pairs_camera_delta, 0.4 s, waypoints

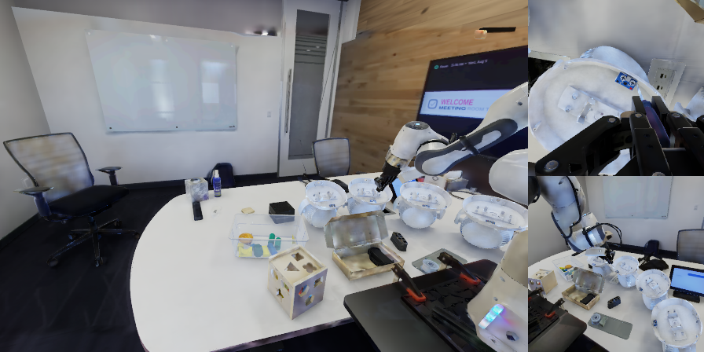R 556 61 1015, -1 72 69, -92 26 -29, 14. Camera 655, 3 -94 -35

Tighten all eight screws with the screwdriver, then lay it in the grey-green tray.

position x=-7 y=-5 z=+8 rotation rx=+0.4 ry=+1.1 rz=-1.1 grip=-14
